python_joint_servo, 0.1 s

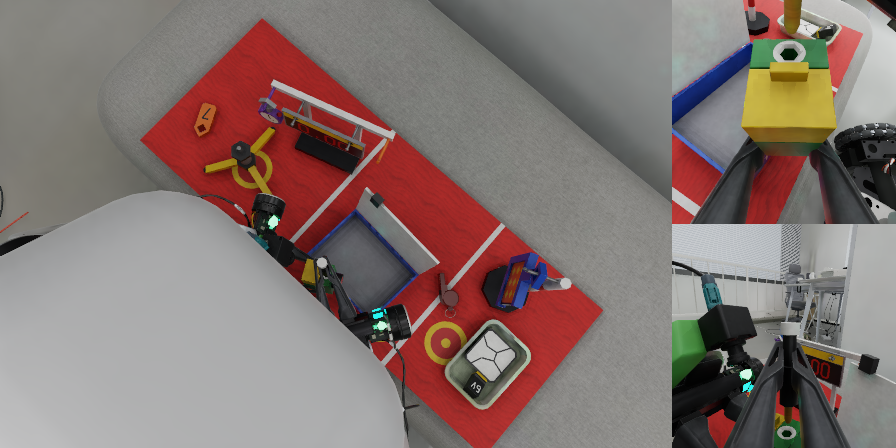R joints -15 -31 58 -20 18 -3 -25, 187 23 205, 47 82 34, 86 -51 3, 7. L joints 3 31 -32 -27 -24 -23 24, 174 29 111, 40 -83 -39, -87 -48 12, 28. Camera 168 -14 795, 11 11 -99, 69 -72 0
right.servo_j([-0.255, -0.538, 1.008, -0.347, 0.314, -0.051, -0.439])
right.gripper.move(0.007)
left.servo_j([0.057, 0.545, -0.555, -0.474, -0.423, -0.398, 0.417])
left.gripper.move(0.028)

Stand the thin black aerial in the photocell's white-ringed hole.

right.servo_j([-0.253, -0.535, 1.010, -0.332, 0.317, -0.040, -0.469])
right.gripper.move(0.000)
left.gripper.move(0.000)
